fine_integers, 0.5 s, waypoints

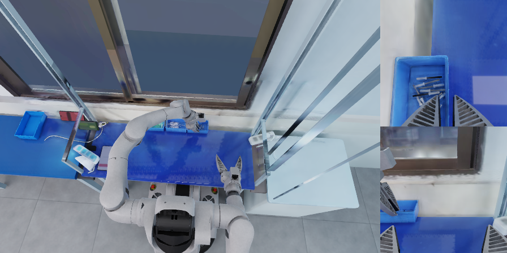R 349 -255 196, 92 1 -39, 0 -100 -2, 119. L 586 -82 60, 7 -31 -95, -100 0 -8, 18. Camera -99 -42 1415, 46 1 -89, 5 -100 1
34910,-25550,19627,-26053,119,-17246,11911,58596,-8191,5958,20695,-20997,4080,1785

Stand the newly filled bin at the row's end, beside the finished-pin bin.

34910,-25550,19627,-26053,119,-17246,11911,55258,-552,14522,21825,-21869,2654,4000
